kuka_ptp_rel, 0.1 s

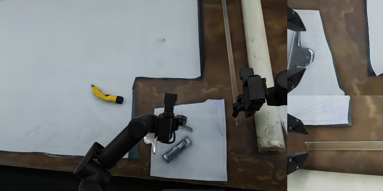R joints -77 -44 85 -78 -156 56 -73, 459 -215 81, -2 0 -100, 3 -100 0, 38. L joints -32 31 -42 -113 114 50 88, 438 85 83, 46 -6 -89, -12 -99 0, 78. Camera 151 3 990, 39 24 -89, 10 -97 -22

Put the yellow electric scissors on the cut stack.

R: PTP_REL {A1 -2.16, A2 -1.23, A3 0.12, A4 -0.37, A5 -3.79, A6 1.01, A7 -2.95}
R: GRIP(39.2)
L: PTP_REL {A1 -1.27, A2 3.62, A3 -1.77, A4 0.08, A5 1.05, A6 -6.75, A7 -0.33}
L: GRIP(78.4)
